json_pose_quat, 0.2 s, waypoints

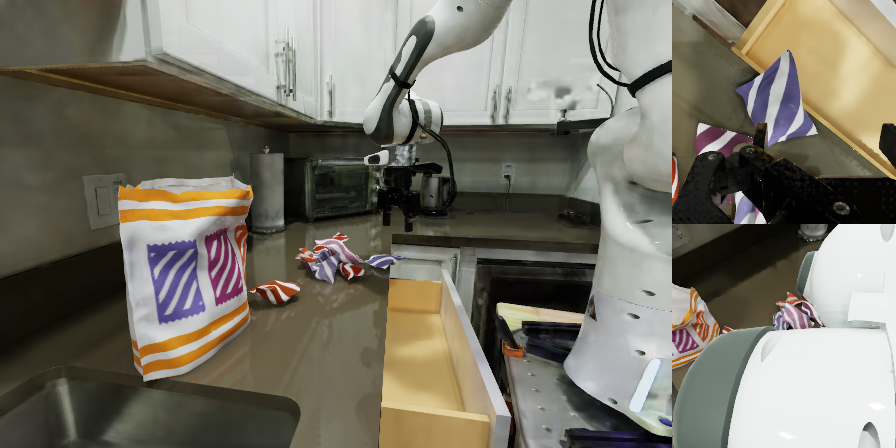R 394 -334 111, -2 1 -100, -77 64 2, 88. Camera 237 528 308, 35 -91 -21, -93 -36 1
{"arm": {"position": [0.394, -0.334, 0.111], "rotation": [0.010, 0.422, -0.906, -0.008], "gripper": 0.088}}

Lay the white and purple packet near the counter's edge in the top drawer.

{"arm": {"position": [0.416, -0.348, 0.103], "rotation": [0.002, 0.515, -0.857, -0.006]}}
